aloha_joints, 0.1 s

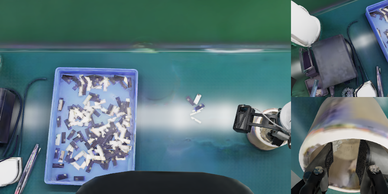R joints 14 -15 -29 -112 -24 -31 66, 329 -348 70, 1 0 -100, 96 -27 1, 30. L joints 105 -52 -145 -120 11 -31 -77, 354 449 293, 76 -31 -57, -37 -93 2, 120. Camera 181 0 984, 26 0 -97, 0 -100 0
[1.830, -0.912, -2.528, -2.101, 0.185, -0.538, -1.348, 1.00, 0.251, -0.264, -0.506, -1.960, -0.410, -0.538, 1.149, 0.25]

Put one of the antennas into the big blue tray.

[1.830, -0.912, -2.528, -2.101, 0.185, -0.538, -1.348, 1.00, 0.319, -0.224, -0.470, -2.002, -0.320, -0.579, 1.253, 0.25]
